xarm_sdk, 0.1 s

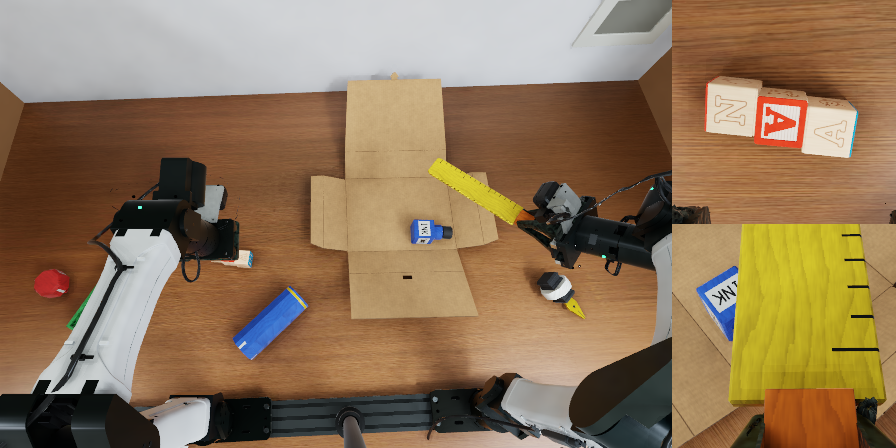R 301 -313 192, 52 59 -62, 76 -65 1, 20. L 302 234 125, 21 -1 -98, -2 -100 0, 58. Camera 68 20 797, 37 -1 -93, -4 -100 -1
right.set_servo_cartesian([300.6, -312.5, 191.8, 178.8, -52.0, 50.2])
right.set_gripper_position(167)
left.set_servo_cartesian([302.0, 234.1, 125.1, 179.7, -11.9, -1.2])
left.set_gripper_position(491)

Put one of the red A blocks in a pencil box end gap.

right.set_servo_cartesian([300.5, -312.4, 191.7, 178.7, -52.0, 50.3])
right.set_gripper_position(132)
left.set_servo_cartesian([302.9, 234.6, 125.1, 179.6, -11.7, -0.1])
left.set_gripper_position(490)
